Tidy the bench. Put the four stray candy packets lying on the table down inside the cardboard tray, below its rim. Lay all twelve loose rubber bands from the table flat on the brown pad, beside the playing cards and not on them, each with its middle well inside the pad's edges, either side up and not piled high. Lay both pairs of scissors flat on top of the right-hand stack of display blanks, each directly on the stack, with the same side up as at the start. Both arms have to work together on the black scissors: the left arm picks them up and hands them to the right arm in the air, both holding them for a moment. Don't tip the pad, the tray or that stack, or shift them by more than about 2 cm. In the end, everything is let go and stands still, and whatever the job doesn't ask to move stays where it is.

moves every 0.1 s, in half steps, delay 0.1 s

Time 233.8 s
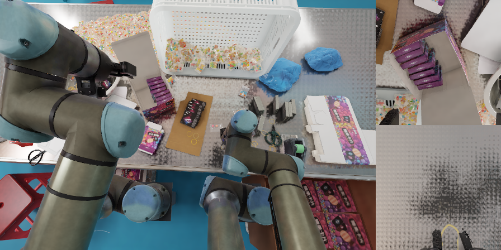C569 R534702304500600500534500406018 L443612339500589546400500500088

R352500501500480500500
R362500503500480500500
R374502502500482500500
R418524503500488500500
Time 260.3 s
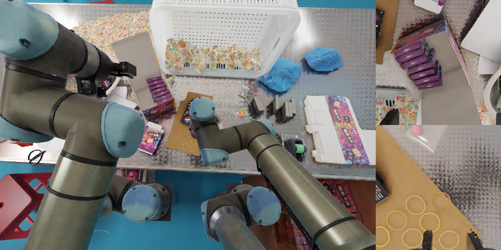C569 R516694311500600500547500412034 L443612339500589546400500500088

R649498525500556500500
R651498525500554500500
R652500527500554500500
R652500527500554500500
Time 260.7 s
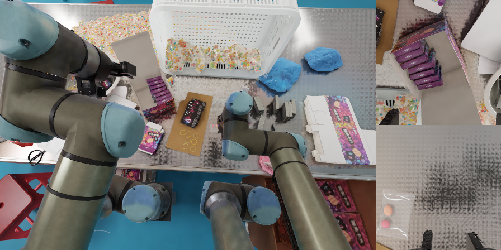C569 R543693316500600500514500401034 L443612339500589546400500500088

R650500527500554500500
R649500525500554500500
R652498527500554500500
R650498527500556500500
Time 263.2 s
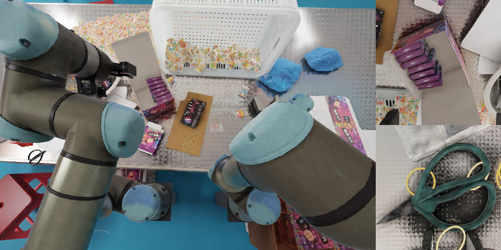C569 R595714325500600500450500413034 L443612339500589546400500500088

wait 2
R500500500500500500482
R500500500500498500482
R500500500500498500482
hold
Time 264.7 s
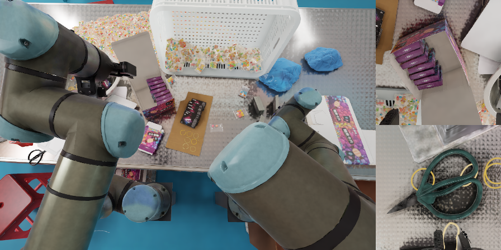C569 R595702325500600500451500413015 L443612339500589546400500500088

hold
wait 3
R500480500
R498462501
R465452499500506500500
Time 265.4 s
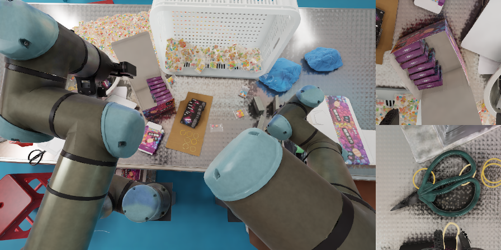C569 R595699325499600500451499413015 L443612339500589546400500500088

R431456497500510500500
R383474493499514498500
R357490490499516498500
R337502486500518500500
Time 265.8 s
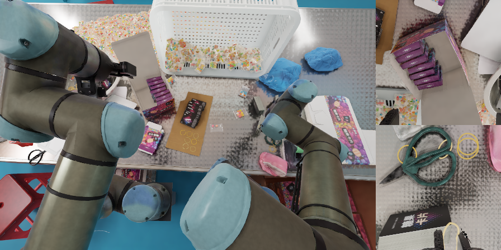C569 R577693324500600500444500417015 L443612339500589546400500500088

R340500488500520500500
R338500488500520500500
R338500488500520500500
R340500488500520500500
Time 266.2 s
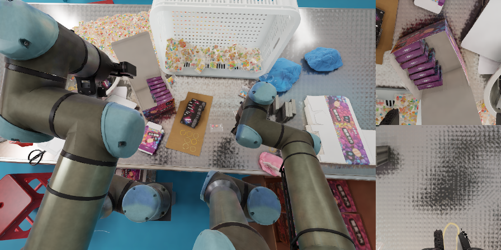C569 R548693322500600500434500425015 L443612339500589546400500500088

R340500490500520500500
R338500490500520500500
R340500490500518500500
R340500490500518500500
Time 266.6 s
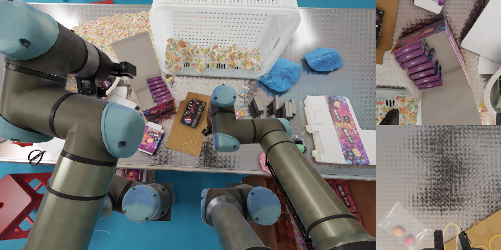C569 R518693320500600500425500434015 L443612339500589546400500500088

R340500490500518500500
R359514491500518500500
R381530494500516500500
R433570497500508500500
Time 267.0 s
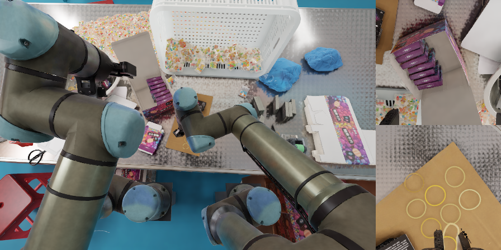C569 R490697319500600500418499443015 L443612339500589546400500500088

R467598498
R497592497
R499566498
R500528500499502498515
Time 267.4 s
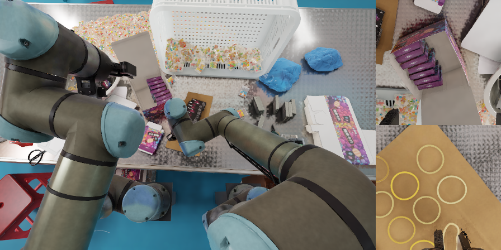C569 R488710319499600500418500443015 L443612339500589546400500500088

R500514500499502498515
R500500500500500500515
hold
hold
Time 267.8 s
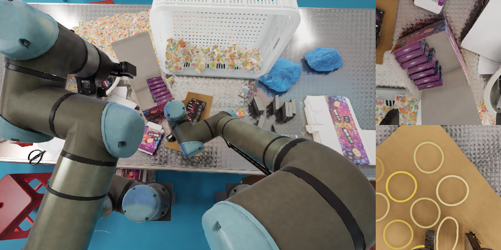C569 R488712318500600500418500443030 L443612339500589546400500500088

hold
hold
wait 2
R502480499
R502458499
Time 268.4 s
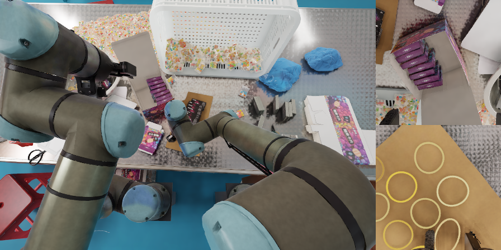C569 R488710318500600500418500443030 L443612339500589546400500500088

R525424500
R548406500
R601428501502512499488
R637462502502522499488
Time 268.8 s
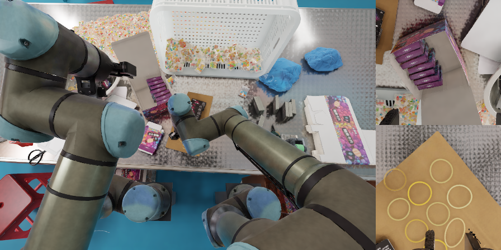C569 R500697318500600500415500447024 L443612339500589546400500500088

R665496498500526500489
R665498498500522500500
R666500496500522500500
R667498498500522500500
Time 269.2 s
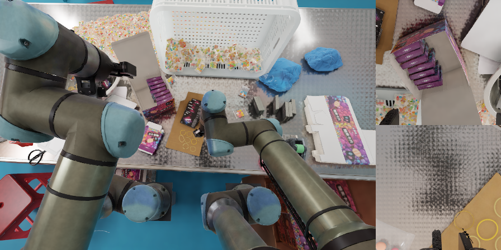C569 R526696318500600500409500458018 L443612339500589546400500500088

R667500498500522500500
R667500498500520500500
R666500496500522500500
R666500496500520500500
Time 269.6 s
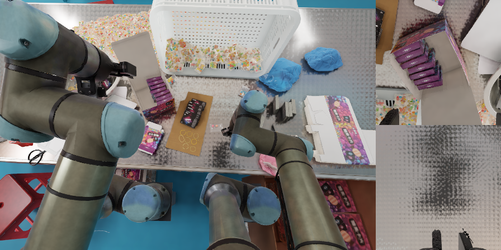C569 R557696317500600500404500471018 L443612339500589546400500500088

R664502497500522500500
R667502498500520500500
R649504501500520500500
R630506499500516500500
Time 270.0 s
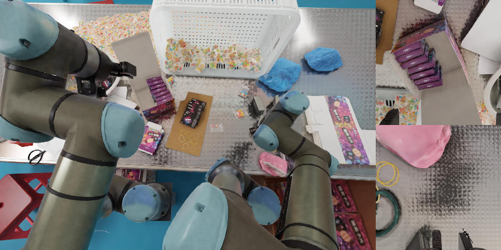C569 R587697317500600500401500484018 L443612339500589546400500500088

R577524501500510500500
R539538500
R506532500
R502514499
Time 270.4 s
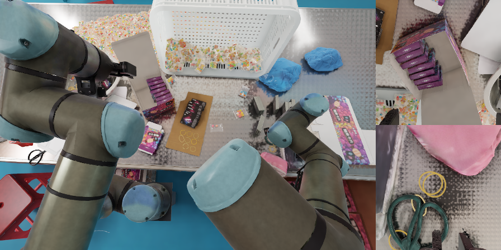C569 R597702317500600500401500489018 L443612339500589546400500500088

hold
hold
R500514500500494500500
R500526500500490500500
R499546498501490502500
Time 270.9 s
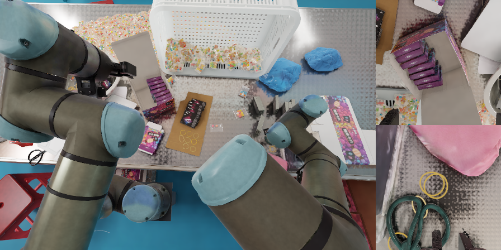C569 R597705317500600500401500485018 L443612339500589546400500500088

R499554498
R500548500
R500536500
R500520500
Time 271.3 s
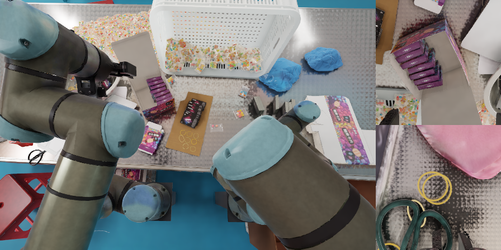C569 R597712317500600500401500484018 L443612339500589546400500500088

R498514501
R500506500
hold
hold
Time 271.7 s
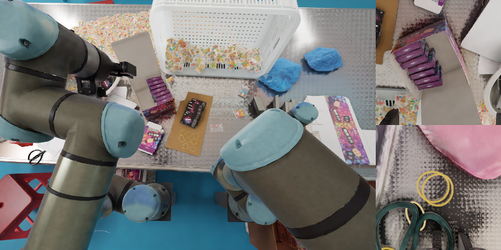C569 R597714316500600500401500484018 L443612339500589546400500500088

hold
hold
R499500502500500500481
R500500500500500500481
R500500500500500500481
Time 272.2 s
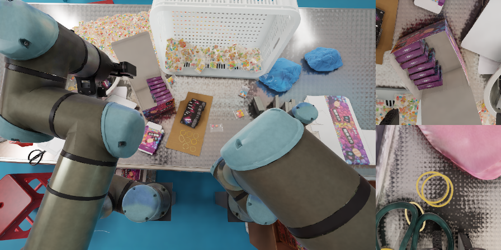C569 R597714317500600500401500484009 L443612339500589546400500500088

R502500499500500500491
R500500500500500500491
R500500500500500500491
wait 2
R500476500
R500452500
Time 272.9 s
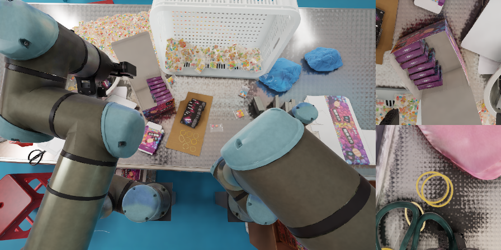C569 R597713316499600500401499484009 L443612339500589546400500500088

R501432502
R501432502
R501456502
R500482500
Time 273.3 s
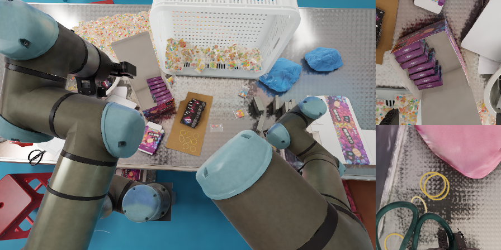C569 R597702317500600500401500484009 L443612339500589546400500500088

hold
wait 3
R500482500
R500462500
R504414501
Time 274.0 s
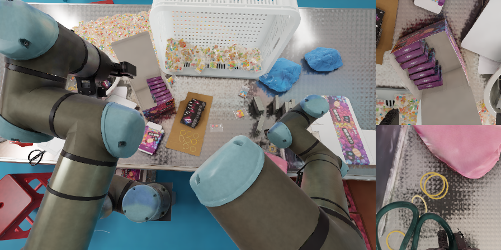C569 R597699316499600500401499484009 L443612339500589546400500500088

R506380500
R545378497
R576404491499496498491
R622450483499494498491
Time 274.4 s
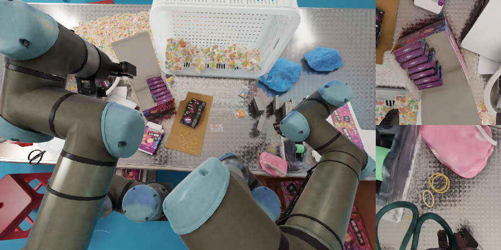C569 R603680316500600500401500483009 L443612339500589546400500500088

R641476480500490500491
R657500476500492500491
R659498477500490500491
R657500478500492500491
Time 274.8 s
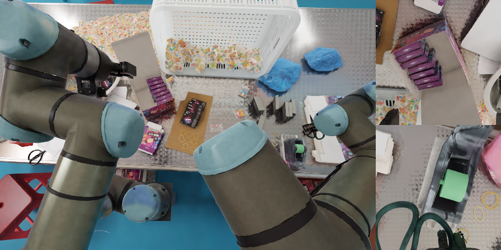C569 R630677312500600500402500478009 L443612339500589546400500500088

R659498477500492500491
R657500478500492500491
R658500480500490500491
R652508479500490500491
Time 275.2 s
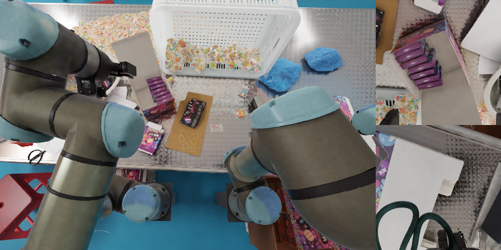C569 R662677307500600500404500472009 L443612339500589546400500500088

R645514479500490500491
R606556485
R568594491
R524612496
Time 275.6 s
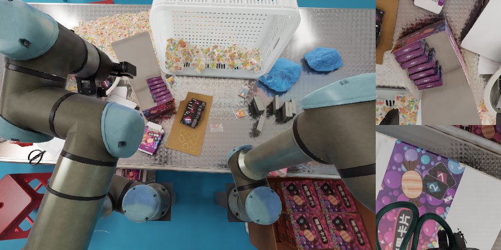C569 R679686305500600500405500468009 L443612339500589546400500500088

R510598497
R500568500
R500548500
R500522500
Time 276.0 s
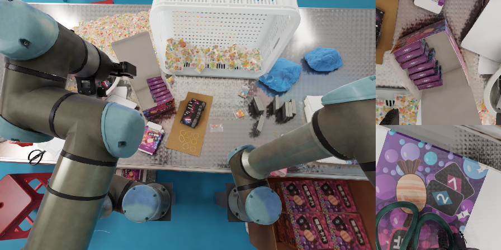C569 R681700305500600500405500468009 L443612339500589546400500500088

R498510501
R500500500500500500514
R500500500500500500511
R500500500500500500511
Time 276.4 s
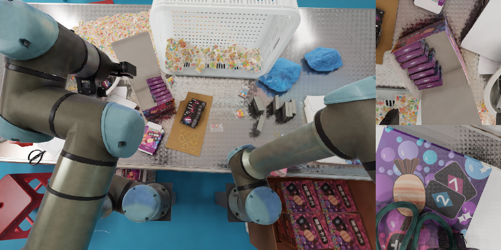C569 R681701305500600500405500468018 L443612339500589546400500500088

hold
hold
hold
R500476500
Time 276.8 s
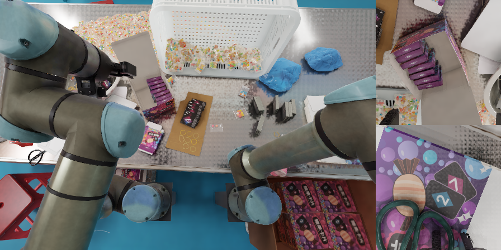C569 R681701305500600500405500468019 L443612339500589546400500500088

R500450500
R500428500
R500428500
R502454499
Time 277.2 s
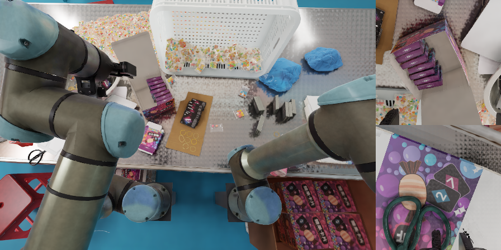C569 R680690305500600500405500468019 L443612339500589546400500500088

R502480499
hold
hold
R481500505500498500514
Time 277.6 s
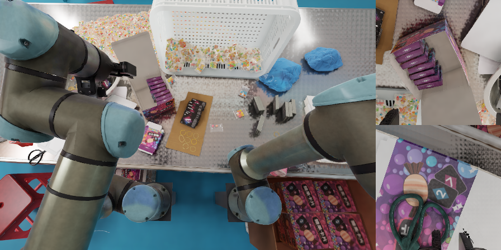C569 R680689305500600500405500468019 L443612339500589546400500500088

R461500510500494500514
R411502525500486500513
R377502534500480500500
R346502542500476500500
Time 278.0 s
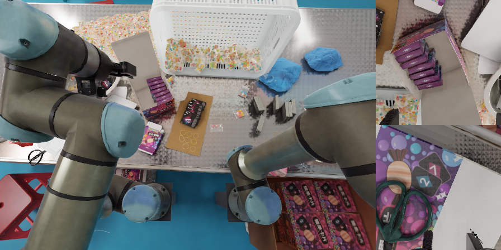C569 R667689308500600500408499462033 L443612339500589546400500500088

R344502543500476500500
R340502544500476500500
R340502546500476500500
R342502543500474500500
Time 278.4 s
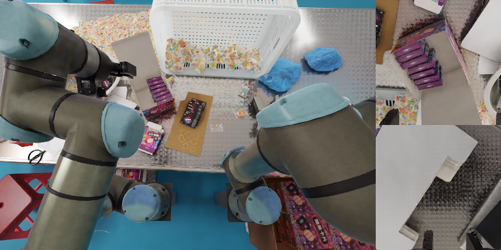C569 R638689316500600500415499448033 L443612339500589546400500500088

R342504543500474500500
R372532533500480500500
R404558527500486500500
R454570512500494500500
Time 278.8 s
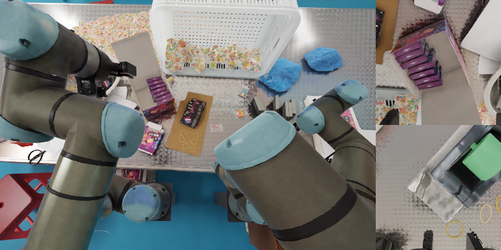C569 R614694323500600500422500437033 L443612339500589546400500500088

R479562506
R498536499
R498516499
hold
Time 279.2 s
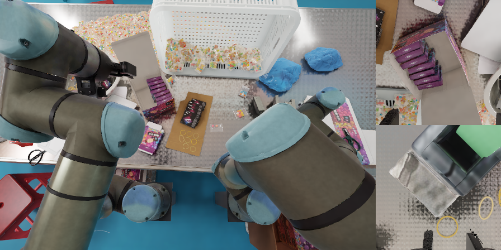C569 R612702324500600500423500436033 L443612339500589546400500500088

hold
R500514500
R500526500
R500546500
R499554498
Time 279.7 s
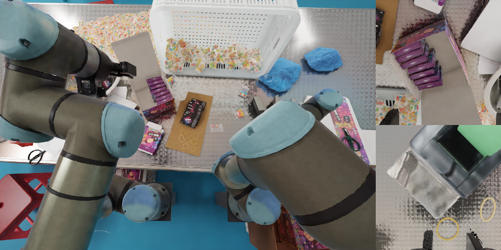C569 R612707324500600500423500436033 L443612339500589546400500500088

R499548498
R500536500
R500520500
R500516500
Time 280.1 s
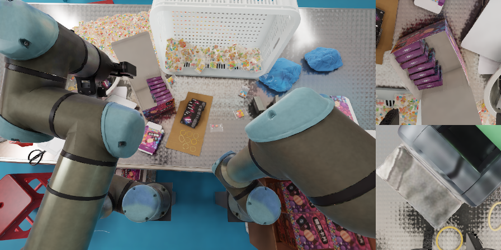C569 R612713324500600500423500436033 L443612339500589546400500500088

R500506500
hold
hold
hold
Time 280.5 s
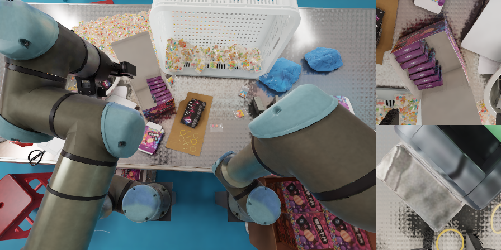C569 R612714324500600500423500436033 L443612339500589546400500500088

R500500500500500500482
R500500500500500500482
R500500500500500500483
hold
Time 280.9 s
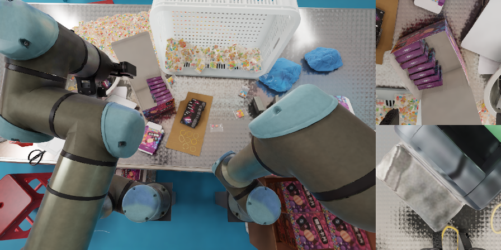C569 R612714324500600500423500436015 L443612339500589546400500500088

hold
hold
hold
R500476500
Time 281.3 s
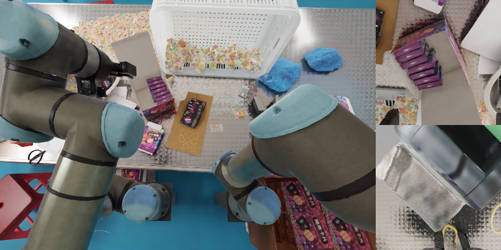C569 R612714323499600500423499436015 L443612339500589546400500500088

R500452500
R502432501
R502434499
R502458499
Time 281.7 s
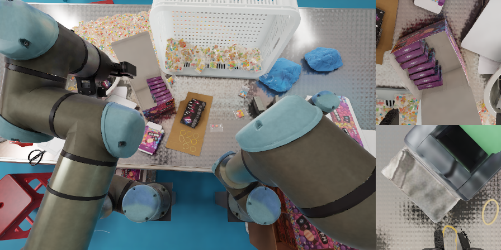C569 R611704323499600500423499436015 L443612339500589546400500500088

R502482499
R501500502
hold
R496482501
R494462500
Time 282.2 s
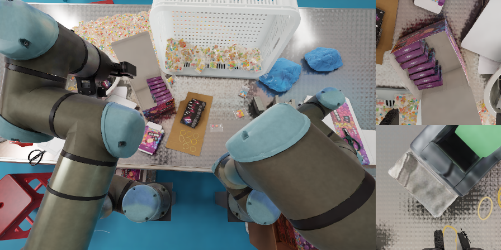C569 R611702323499600500423499436015 L443612339500589546400500500088

R453462502
R415476506500502500500
R365492506500504500500
R349496506
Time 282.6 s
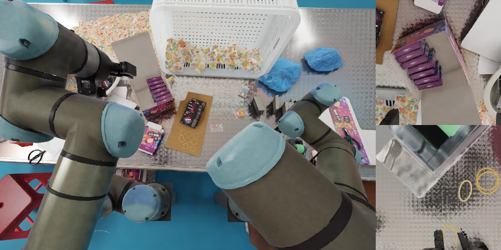C569 R595696324500600500422500437015 L443612339500589546400500500088

R334500504500504500500
R336500505500504500500
R334500504500506500500
R334500506500506500500
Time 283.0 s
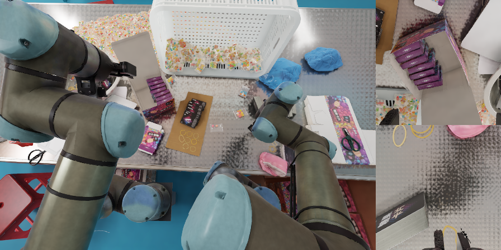C569 R565696326500600500420500440015 L443612339500589546400500500088

R334500504
R336500505499504498500
R337500507499504498500
R337500507500506500500
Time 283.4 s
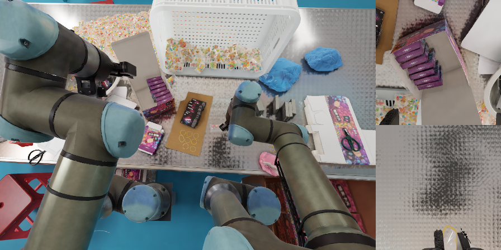C569 R538696327500600500419500442015 L443612339500589546400500500088

R336500505
R336500505500506500500
R334500506
R335500508500506500500
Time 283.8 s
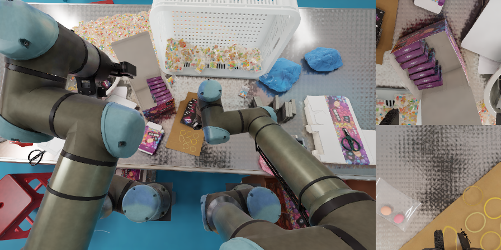C569 R508696328500600500417500445015 L443612339500589546400500500088

R351508506
R363514505500506500500
R414552502
R453582502
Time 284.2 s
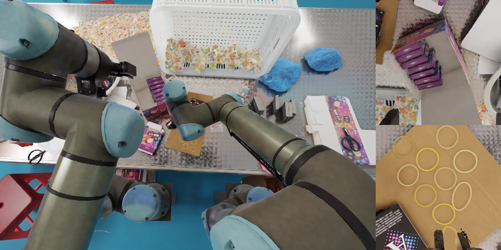C569 R483699329500600500415500447015 L443612339500589546400500500088

R491586498
R495564497
R501532498500500500518
R501514498500500500518
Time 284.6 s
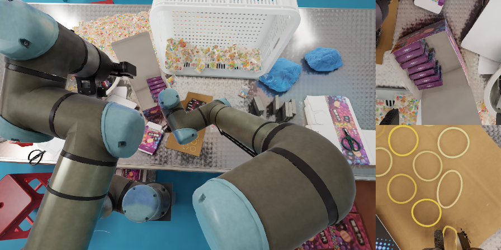C569 R482712329500600500415500447016 L443612339500589546400500500088

R502500499500500500517
R500500500500500500505
hold
hold
